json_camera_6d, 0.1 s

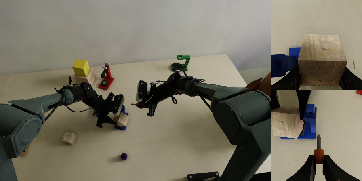R 23 64 712, -57 41 71, 12 -82 57, 14. L -90 126 721, 49 55 67, -27 83 -49, 49. Camera 723, 0 -57 -82
{"right": {"position": [0.023, 0.064, 0.712], "rotation": [-0.811, -0.409, -0.419, 0.119, -0.816, 0.566], "gripper": 0.014}, "left": {"position": [-0.090, 0.126, 0.721], "rotation": [0.829, -0.056, -0.556, -0.270, 0.831, -0.486], "gripper": 0.049}}

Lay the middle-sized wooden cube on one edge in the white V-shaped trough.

{"right": {"position": [0.023, 0.064, 0.712], "rotation": [-0.811, -0.409, -0.419, 0.119, -0.816, 0.566], "gripper": 0.000}, "left": {"position": [-0.090, 0.128, 0.725], "rotation": [0.838, -0.076, -0.541, -0.279, 0.792, -0.544], "gripper": 0.036}}
